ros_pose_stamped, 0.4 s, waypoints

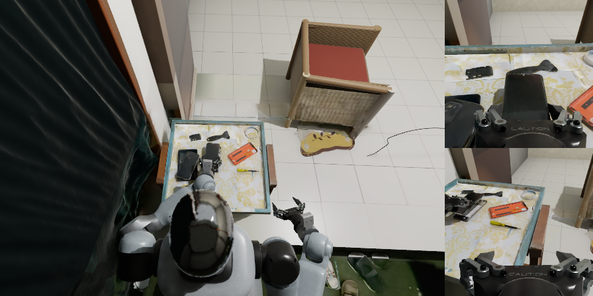R 295 -315 169, 78 23 -58, 27 -96 -2, 101. L 583 28 43, 82 -5 -57, -6 -100 0, 76. Camera -92 -42 1332, 49 1 -87, 2 -100 0
right_pose: {position: {x: 0.2954, y: -0.3145, z: 0.1693}, orientation: {x: -0.882, y: -0.117, z: -0.451, w: 0.073}}
right_gripper: {position: 0.1010}
left_pose: {position: {x: 0.5827, y: 0.0279, z: 0.0427}, orientation: {x: 0.886, y: -0.028, z: 0.462, w: 0.016}}
left_gripper: {position: 0.0755}

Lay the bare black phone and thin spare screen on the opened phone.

left_pose: {position: {x: 0.5834, y: 0.0225, z: 0.0273}, orientation: {x: 0.886, y: -0.030, z: 0.462, w: 0.016}}
left_gripper: {position: 0.0343}
